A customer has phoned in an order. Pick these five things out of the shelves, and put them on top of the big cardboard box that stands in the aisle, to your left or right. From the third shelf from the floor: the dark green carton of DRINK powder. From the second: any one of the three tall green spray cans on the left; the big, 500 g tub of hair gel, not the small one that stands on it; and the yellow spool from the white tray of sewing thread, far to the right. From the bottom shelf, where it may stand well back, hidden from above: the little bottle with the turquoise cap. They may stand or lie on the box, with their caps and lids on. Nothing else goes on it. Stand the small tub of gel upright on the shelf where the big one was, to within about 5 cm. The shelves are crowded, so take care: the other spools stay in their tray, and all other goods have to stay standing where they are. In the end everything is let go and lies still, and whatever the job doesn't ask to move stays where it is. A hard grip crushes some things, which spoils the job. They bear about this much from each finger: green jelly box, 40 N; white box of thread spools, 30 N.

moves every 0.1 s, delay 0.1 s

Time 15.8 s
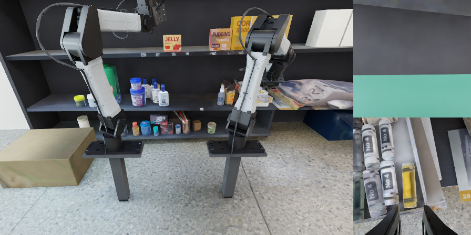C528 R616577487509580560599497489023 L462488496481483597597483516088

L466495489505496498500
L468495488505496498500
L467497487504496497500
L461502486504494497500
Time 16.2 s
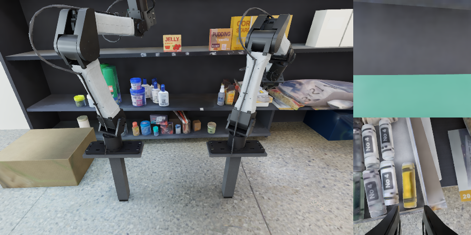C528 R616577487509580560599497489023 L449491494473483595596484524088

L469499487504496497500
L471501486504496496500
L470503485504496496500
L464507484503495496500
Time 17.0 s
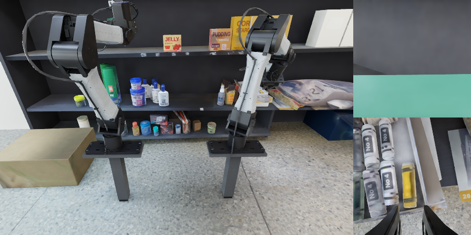C528 R616577487509580560599497489023 L427501488457487589590481540088

L474506485503496496500
L476507485503496496500
L476508484503496496500
L470514482502495496500
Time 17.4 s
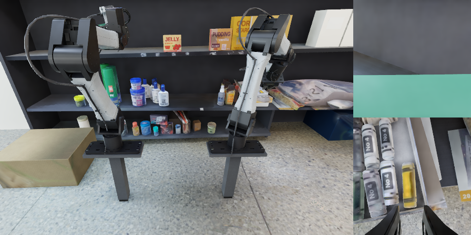C528 R616577487509580560599497489023 L417507484450489586586480548088

L476510484503496497500
L478510485503496496500
L478511484503496496500
L473514481503494496500
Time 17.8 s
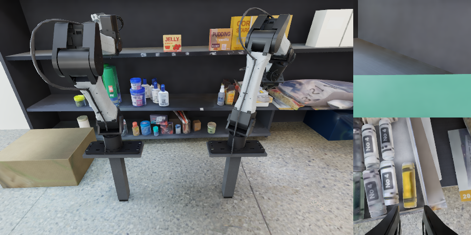C528 R616577487509580560599497489023 L407515480443494582581478555088

L479509484503496497500
L480509485503496497500
L479509484504496496500
L474514481503494496500
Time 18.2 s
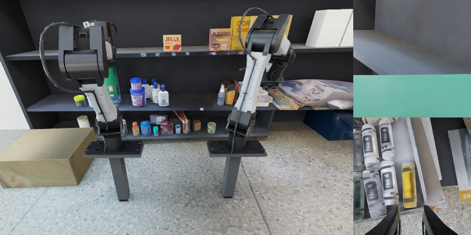C528 R616577487509580560599497489023 L398523475436498577575478562088

L480509485504495497500
L481508486504496497500
L479509486504495497500
L473513483503494497500
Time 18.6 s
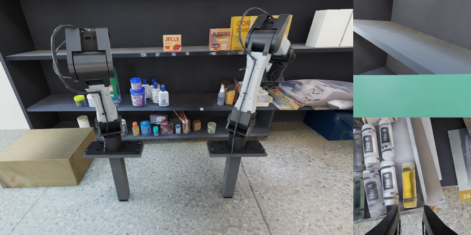C528 R616577487509580560599497489023 L389530470430504571568476569088

L480508487504495498500
L480509489504496498500
L478511490503496498500
L471516488502494497500
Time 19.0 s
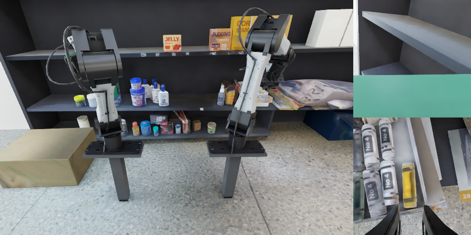C528 R616577487509580560599497489023 L381537464424507565562475575088

L477513491502495498500
L478512493502496498500
L476511492502496499500
L469514490501494499500
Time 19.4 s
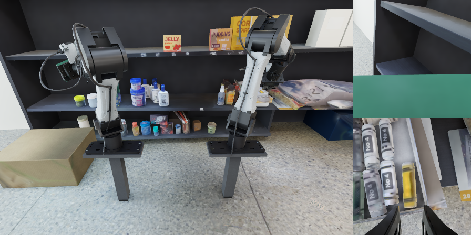C528 R616577487509580560599497489023 L372544460420513558554475580088

L476511493501496499500
L476510494501497500500
L474509494502497501500
L468513491501495501500
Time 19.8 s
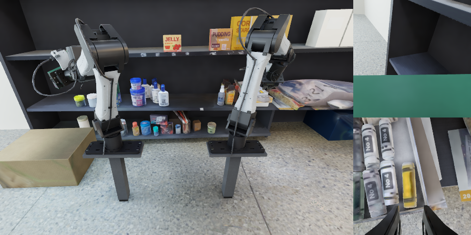C528 R616577487509580560599497489023 L362551456416518552547476585088

L475510494501497501500
L475508495500497502500
L473507495500498503500
L466511493499497503500
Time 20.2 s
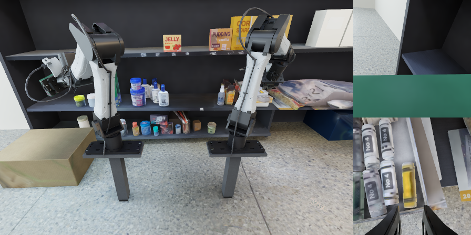C528 R616577487509580560599497489023 L354560452414523546541477588088

L472504496499498504500
L472499498500498506500
L469495499500499507500
L462499497500498507500
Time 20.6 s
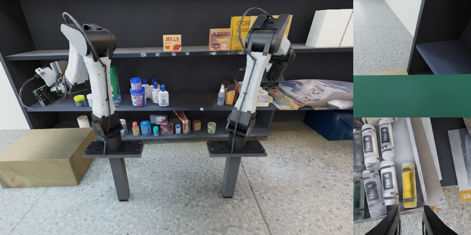C528 R616577487509580560599497489023 L346570447413530540536480591088

L467494498500499507500
L469496499500499508500
L468497498500500508500
L463503496499499508500
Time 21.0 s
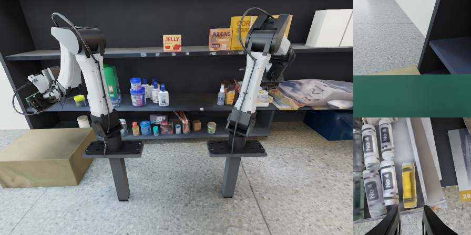C528 R616577487509580560599497489023 L338578444412532536532483593088

L469500497499499507500
L470500497499500508500
L470501497499500508500
L465508494498499508500
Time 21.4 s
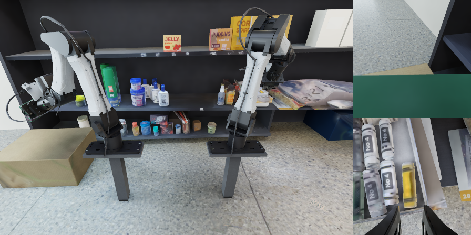C528 R616577487509580560599497489023 L330586440412535532529486595088

L471505496498500507500
L472505496498500507500
L472506495498501508500
L469513492498500508500
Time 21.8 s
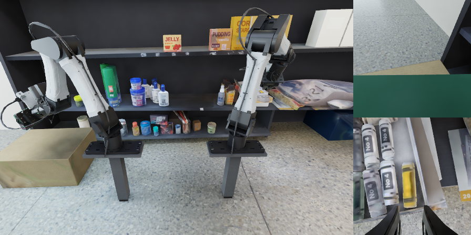C528 R616577487509580560599497489023 L324594436412537529527489596088

L474510493498500507500
L477511493498500507500
L476510494498501507500
L474517491498501507500
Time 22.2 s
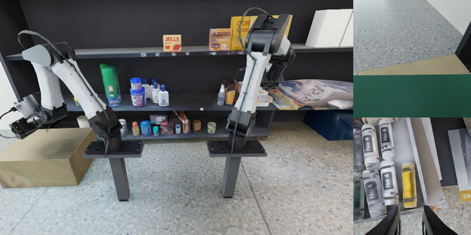C528 R616577487509580560599497489023 L319604431411538526525492597088

L478514492498500506500
L483516494498501506500
L485514498498501507500
L484515499499502508500
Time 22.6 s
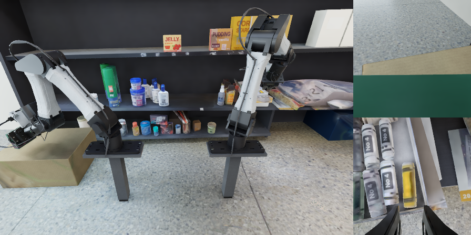C528 R616577487509580560599497489023 L315614427412540524524495597088

L486514498499501507500
L486508499499501507500
L487502501500501508500
L488499504500502508500
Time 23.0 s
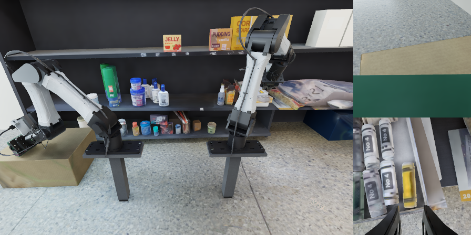C528 R616577487509580560599497489023 L314622425412541523523496597088

L490499504500502507500
L491500503500501506500
L492502503500501505500
L493505502500501504500
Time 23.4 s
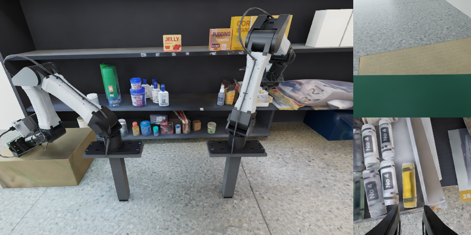C528 R616577487509580560599497489023 L313623426410538523524497597088

L495507502500501503500
L496507502
L497506501
L497506501
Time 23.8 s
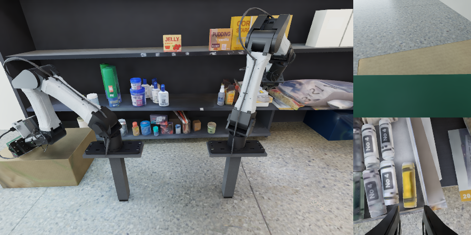C528 R616577487509580560599497489023 L312624426409535523524497597088

L497505501
L497505501
L497505501
L498505501
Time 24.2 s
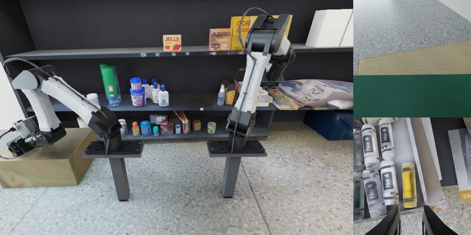C528 R616577487509580560599497489023 L312624426409534524524497597088

L500505501
L501505501
L501504500
L501504500
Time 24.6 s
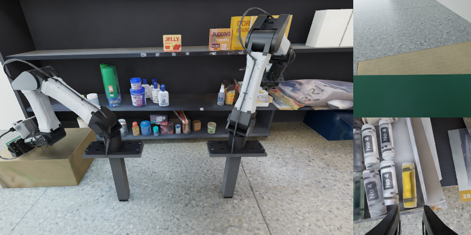C528 R616577487509580560599497489023 L311624426409534524525498597088

L502504500
L502504500
L502503500
L502503500
L502503500
L502503500
L502503500
L502503500
L502503500
L501503500
L501503500
L501503500
L501503500
L501503500
L501503500
L501503500500500499514
L501503500500500499511
L500500500500500500507
L496488501501500504500
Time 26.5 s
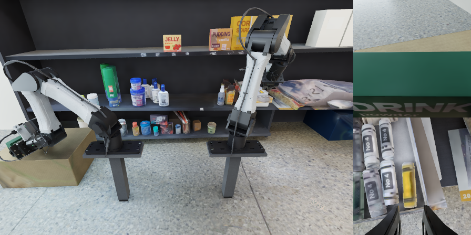C528 R616577487509580560599497489023 L313629426412540524525498597097

L493482501502499506500
L493482501501499506500
L507477497501499504500
L521473493500500502500
L522474493
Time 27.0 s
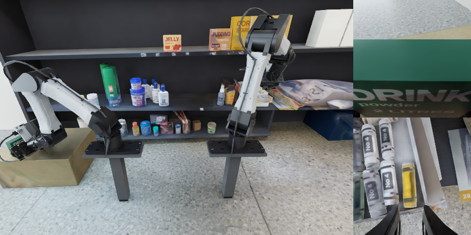C528 R616577487509580560599497489023 L317629425413543524525498597097

L522468493500500502500
L524467493500500502500
L522472494
L522477506499501501500
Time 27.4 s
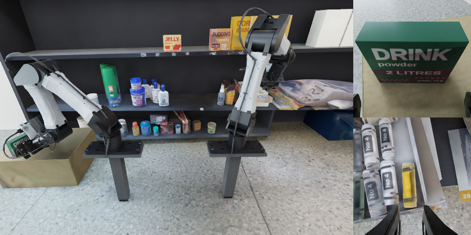C528 R616577487509580560599497489023 L327624422414546523525498597097

L524482517498502500500
L532486524497503498500
L525488520498502499500
L524493516497501499500
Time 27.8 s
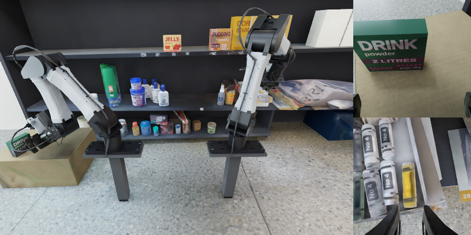C528 R616577487509580560599497489023 L336620430416547529532499595097

L527497515496500498500
L533498518495501498500
L525495517496501499500
L525495515496501500500
